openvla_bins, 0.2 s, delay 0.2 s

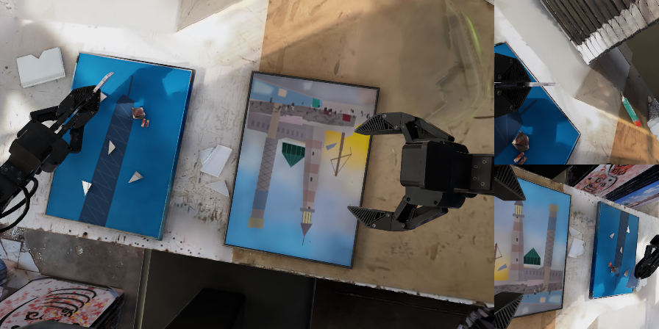R 147 8 635, -60 -3 80, 11 -99 4, 103. L -286 -129 807, 43 -74 52, 72 63 29, 5. Camera 850, -10 -7 -99

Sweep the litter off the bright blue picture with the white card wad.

129 129 128 128 128 130 255 118 119 137 113 126 106 0
